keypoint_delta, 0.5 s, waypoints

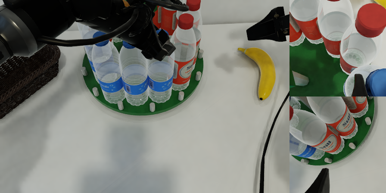R 231 336 359, -53 73 43, 83 34 44, 100. L 20 347 351, 57 75 34, 51 0 -86, 47. Camera 587, -3 84 54, 100 4 0

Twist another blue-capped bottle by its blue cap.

R500500500496498498503502502 L511493485496494542464493529
